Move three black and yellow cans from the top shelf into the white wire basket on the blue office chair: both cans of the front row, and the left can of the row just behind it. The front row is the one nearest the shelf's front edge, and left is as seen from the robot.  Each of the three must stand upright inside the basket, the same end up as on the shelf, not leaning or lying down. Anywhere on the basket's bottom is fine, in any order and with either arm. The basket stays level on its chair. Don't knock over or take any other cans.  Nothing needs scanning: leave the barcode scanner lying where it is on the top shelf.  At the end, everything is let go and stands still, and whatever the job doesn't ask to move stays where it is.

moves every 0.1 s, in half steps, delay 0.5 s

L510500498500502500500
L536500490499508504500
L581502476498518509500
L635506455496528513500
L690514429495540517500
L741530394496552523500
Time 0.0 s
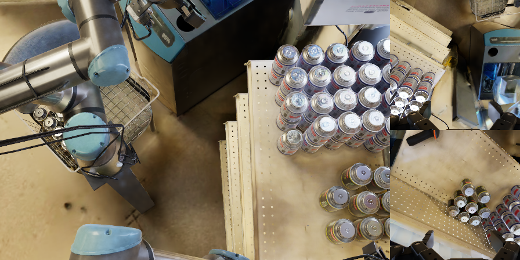C573 R599731248536589529444496583088 L499728397539588527445499583088

L701526409497542519500
L730544376497550521500
L753568338497556524500
L705560362497546519500
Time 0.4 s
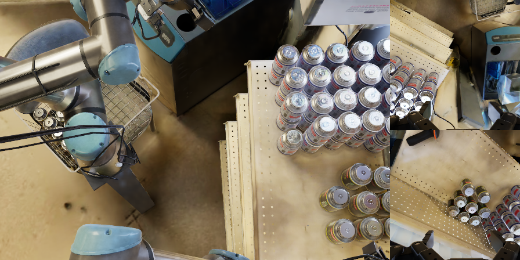C573 R599731248536589529444496583088 L510728394538590523452498588088

L733586316497554524500
L669568357498540517500
L695600307500550521500
L645580348499538516500
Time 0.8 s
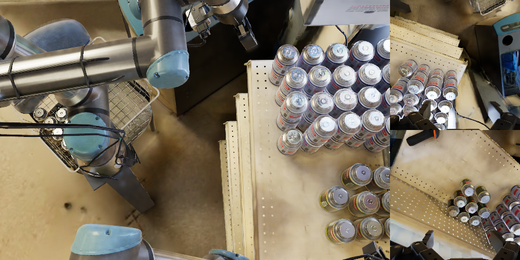C573 R599731248536589529444496583088 L534732383534593515468496595088

L670616293500548521500
L629592336499536516500
L647630280500546521500
L607604327499536516500
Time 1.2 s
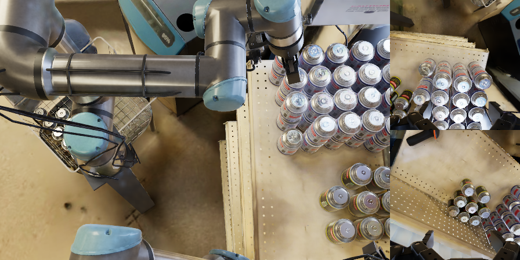C573 R599731248536589529444496583088 L560740364527596508489495599088

L617642274501544520500
L584612326501534514500
L588646280501542517500
L563614331501532514500
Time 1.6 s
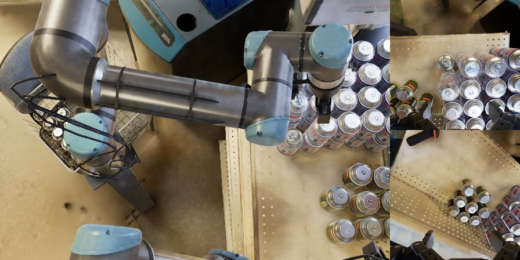C573 R599731248536589529444496583088 L579752343521598503507495600088

L561642294501538517500
L551660276502540518500
L537632318501532514500
L527636317501532514500
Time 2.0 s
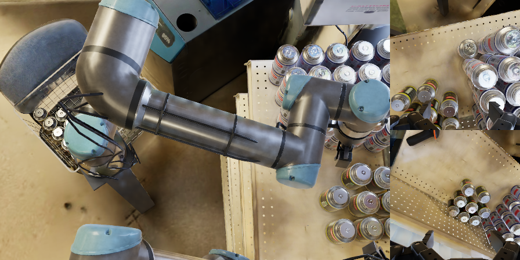C573 R599731248536589529444496583088 L594769316513599500526496597088

L516624339502528513500
L510602369502524510500
L505572408502516507500
L503544443502510504500
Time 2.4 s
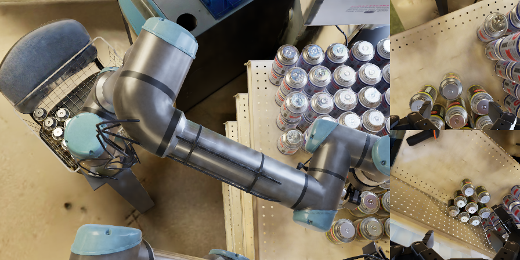C573 R599731248536589529444496583088 L601786292506600500541498591088

L501524469
L501512484
L501506493
L501504496
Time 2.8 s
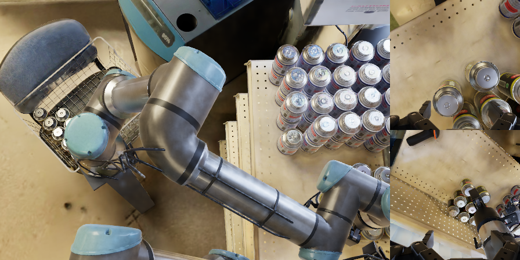C573 R599731248536589529444496583088 L603799274501600500551500586088

hold
hold
hold
hold
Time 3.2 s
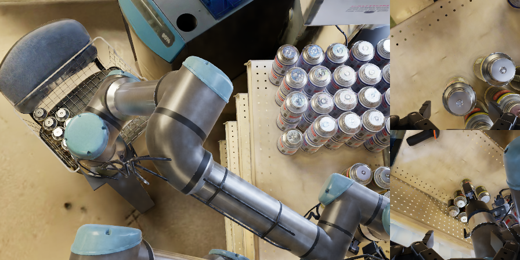C573 R599731248536589529444496583088 L603802271500600500552500585088

hold
L500512503
L500524503
L500534503
L499544504
L500548506
L500550506
L500552506
L500544506
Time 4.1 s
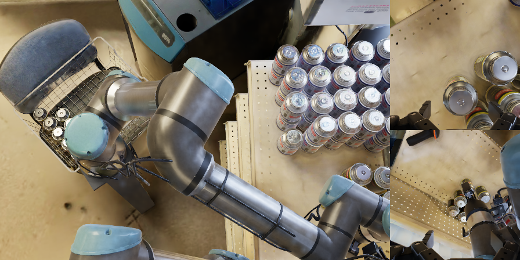C573 R599731248536589529444496583088 L603803270500600500553500585088

L499536504
L499528504
L500520503500500500462
L500514503500500500462
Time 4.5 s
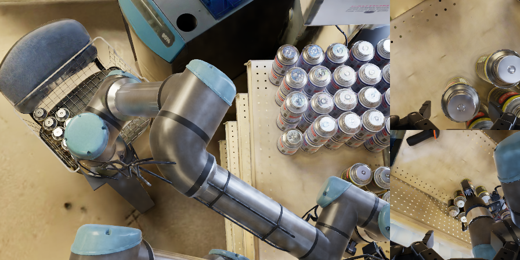C573 R599731248536589529444496583088 L603808270500600500553500585088

L500510503500500500462
L499506501
L499504501500500500474
L499504501500500500486
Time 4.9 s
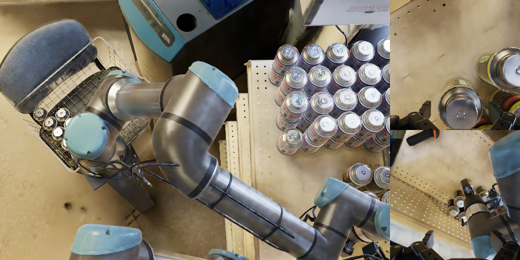C573 R599731248536589529444496583088 L603813271500600500553500585088

L499484501500500500485
L497464503500500500485
L494424503
L493384505
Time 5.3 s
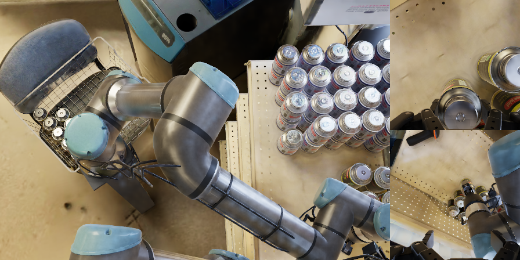C573 R599731248536589529444496583088 L604814271500600500553500585065

L473362521
L452356538
L425364559
L405376573
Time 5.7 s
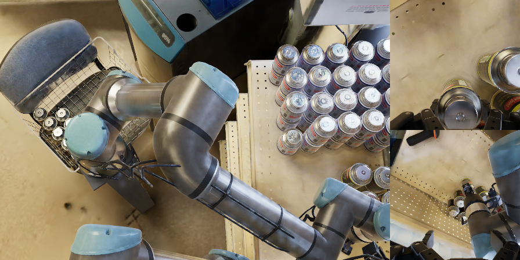C573 R599731248536589529444496583088 L603814271500600501553500585065

L393386584
L386392588
L382396590
L380398591
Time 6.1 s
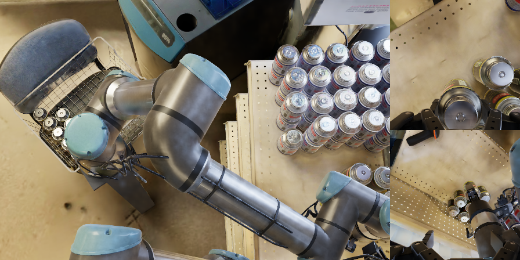C573 R599731248536589529444496583088 L601799273500600500553500585065

L407422570
L407422570
L405420573
L397412579
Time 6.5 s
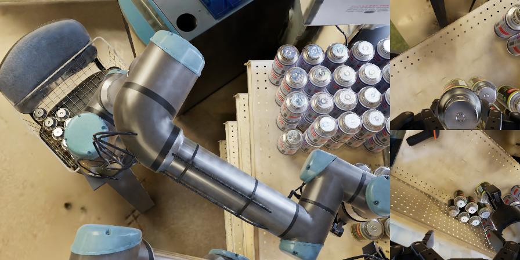C573 R599731248536589529444496583088 L587784284500600500553500585065

L388406585
L383402588
L380402591
L379402593
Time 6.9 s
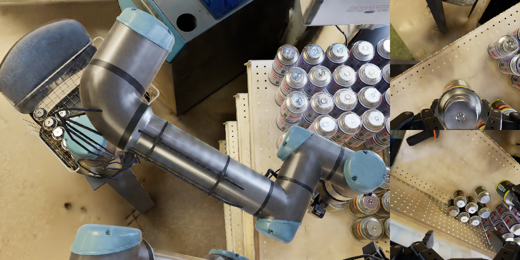C573 R599731248536589529444496583088 L576775292500600500553500585065

L379402593
L387408587
L392414581
L411428566
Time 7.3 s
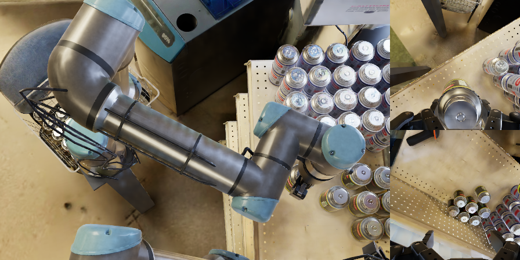C573 R599731248536589529444496583088 L562763303500600500553500585065

L428442553
L451460537
L469474523
L482486514
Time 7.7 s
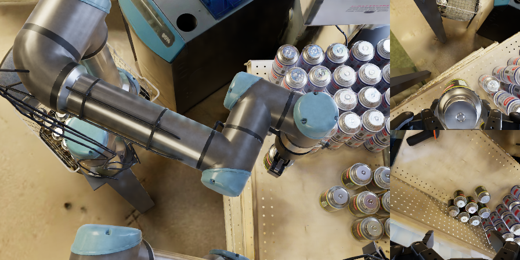C573 R599731248536589529444496583088 L550753312500600500553500585065

L490492508
L494496503
hold
hold
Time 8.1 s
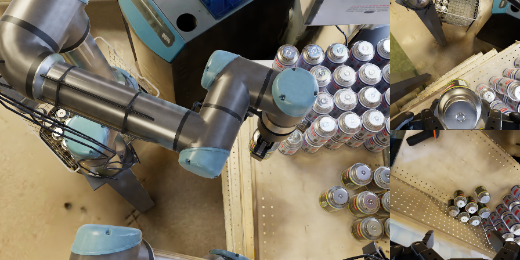C573 R599731248536589529444496583088 L541746319500600500553500585065

hold
hold
L503502506500498500490
L508510521500492500490
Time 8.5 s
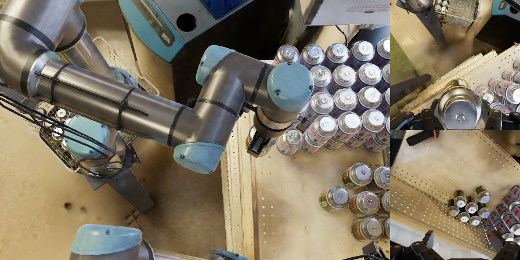C573 R599731248536589529444496583088 L539744320500600500553500585065

L514522545500482500490
L522538577500468500490
L526556612500456500490
L528572649500442500490
L521588686500430500490
L512602720500418500490
L492616751500408500490
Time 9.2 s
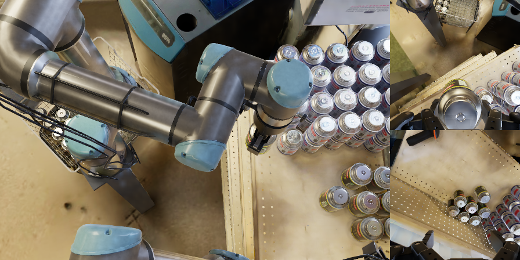C573 R599731248536589529444496583088 L539745323500600500550500587065

L488592702500428500490
L466600720500420500490
L438610740500412500490
L443590691500430500490
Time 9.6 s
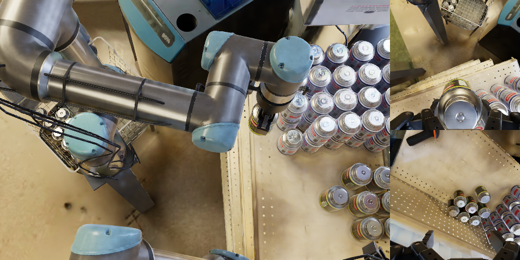C573 R599731248536589529444496583088 L543754342500600500526500597065

L412604720500418500490
L378616737500408500490
L394594693500424500490
L357608710500412500490
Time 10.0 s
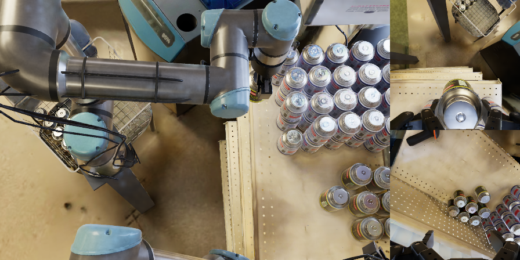C573 R599731248536589529444496583088 L541767369500600500492500600065

L388580652500436500490
L345596672500420500490
L299610682500408500490
L328592646500424500490
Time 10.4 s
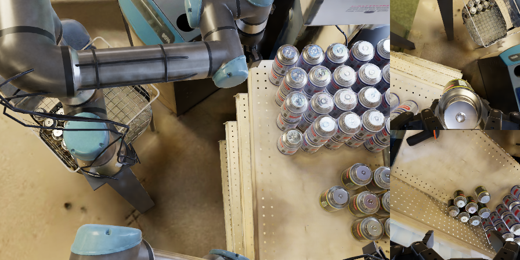C573 R599731248536589529444496583088 L530779397500600501458500591065

L286604651500412500490
L337578606500434500490
L293590607500422500490
L253602601499410499490
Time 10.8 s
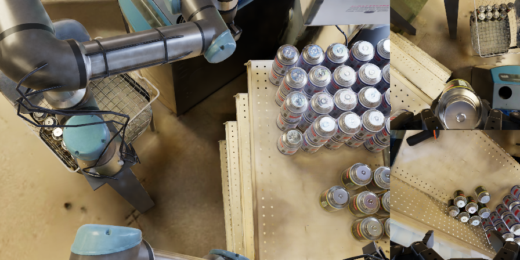C573 R599731248536589529444496583088 L514790418500600501431500573065

L293584577499426499490
L260594566499416499490
L240596546500410500490
L289578531500428500490
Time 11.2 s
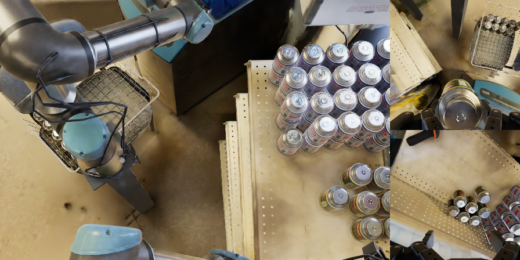C573 R599731248536589529444496583088 L493800433500600501413500549065

L270582514499420501490
L263582494499418501490
L250584476500414500490
L303566474500432500490
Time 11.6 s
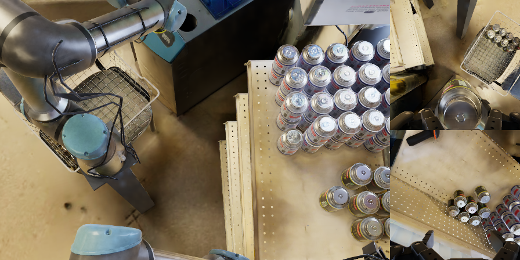C573 R599731248536589529444496583088 L466811444500600500402500517065

L310564460500434500490
L323558451500436500490
L331556442500438500490
L347552440500442500490
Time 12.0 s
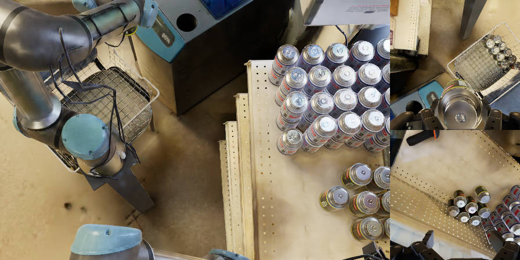C573 R599731248536589529444496583088 L438821446500600500401500484065

L374542446500452500490
L410532457500464500490
L442520472500478500490
L467512483500488500490
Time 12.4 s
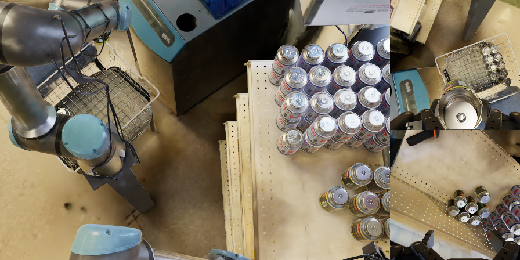C573 R599731248536589529444496583088 L414829442500600500410500456065

L484508491500494500490
L493504496
L497504497
hold
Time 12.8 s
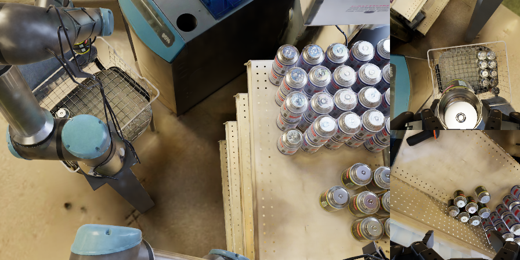C573 R599731248536589529444496583088 L398834436500600500422500438065

hold
hold
L499506504
L498516511
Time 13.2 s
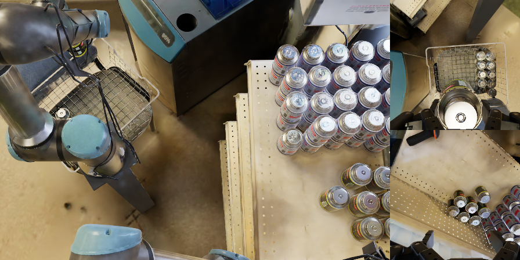C573 R599731248536589529444496583088 L395835434500600500424500435065

L497532527
L495552544
L496576561
L494604573
L493634583
L490664585
L489694584
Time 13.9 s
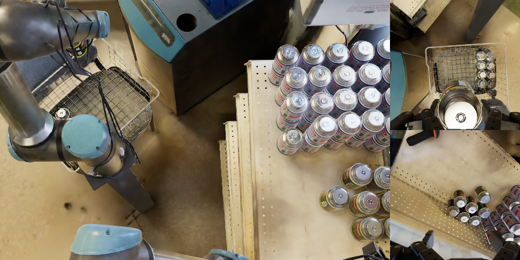C573 R599731248536589529444496583088 L395838436500600500424500435065

L487722574
L486750560
L489698539
L490714523
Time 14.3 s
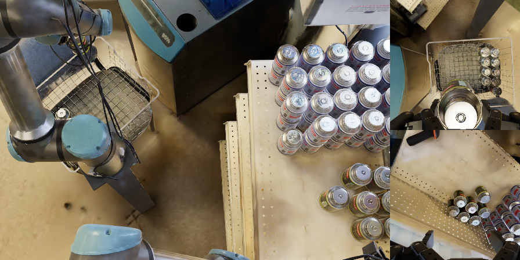C573 R599731248536589529444496583088 L394849443500600500424500435065

L489730503
L488762484
L490712481
L491726459
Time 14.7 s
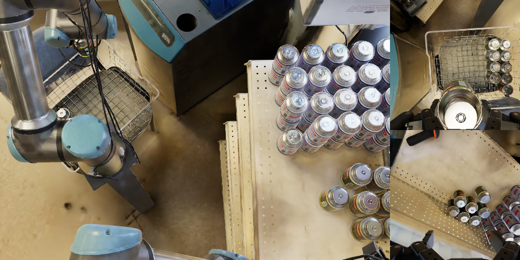C573 R599731248536589529444496583088 L393874452500600500424500435065

L492734437
L493752413
L495700422
L495700404
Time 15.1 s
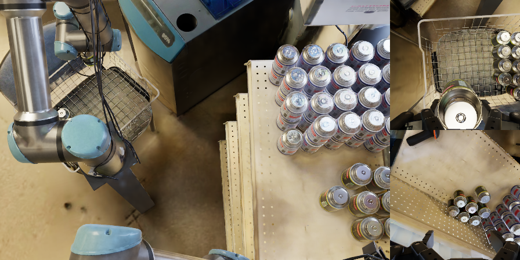C573 R599731248536589529444496583088 L391905454500600500424500435065

L497694390
L496696373
L498692361
L500674360
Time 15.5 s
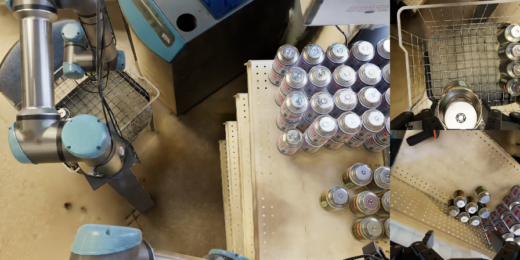C573 R599731248536589529444496583088 L390933446500600500424500435065

L500648371
L500616390
L500582416
L500552446
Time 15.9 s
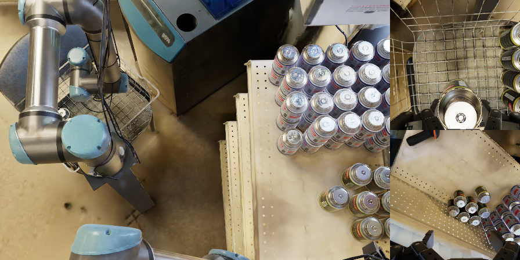C573 R599731248536589529444496583088 L390953435500600500424500435065

L501530469
L501516484
L501508493
L500504497
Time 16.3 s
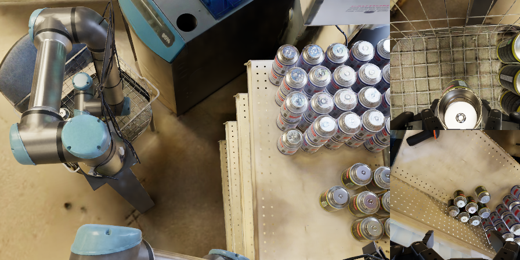C573 R599731248536589529444496583088 L390973418500600500424500435065

hold
hold
hold
hold
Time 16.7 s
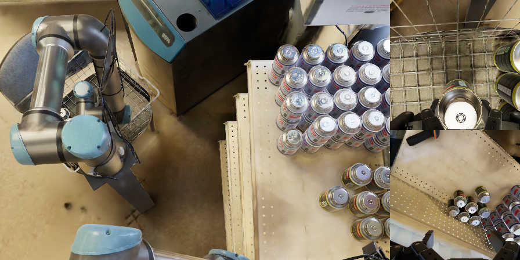C573 R599731248536589529444496583088 L390976414500600500424500435065

L500512503
L500524503
L500526500
L500526500
L501520499
L501514499
L501510499
L500508500500500500523
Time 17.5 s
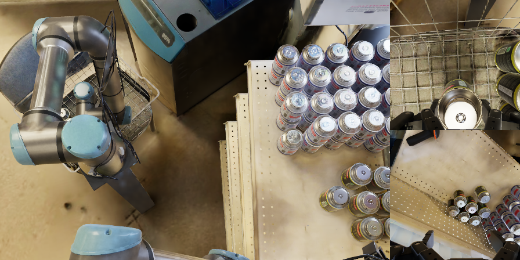C573 R599731248536589529444496583088 L390978414500600501424500435065

L500506500500500500523
L500504500500500500523
L500504500499500499523
L501482499499500499518
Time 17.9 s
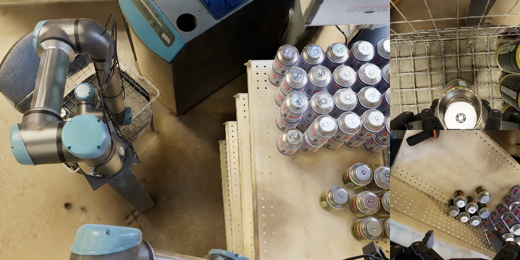C573 R599731248536589529444496583088 L390980414500600501424500435065

L500462497
L501422499
L501386501
L509360502
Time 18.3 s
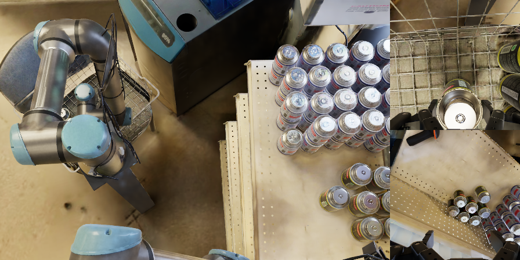C573 R599731248536589529444496583088 L390981414500600501424500435085

L517342502
L533336500500502500500
L547332499500506500500
L564338498501514501500
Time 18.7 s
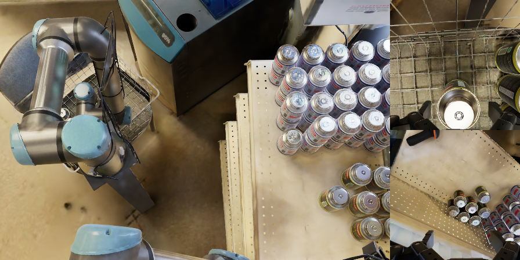C573 R599731248536589529444496583088 L390976414500600500424500435088

L578342497501520501500
L593352495501526501500
L605360495500532500500
L614366495500536500500
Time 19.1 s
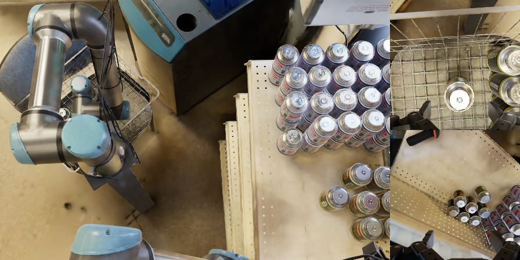C573 R599731248536589529444496583088 L392960414500600500424500435088

L620370495500540500500
L624372493500542500500
L626374492500542500500
L627376491500542500500
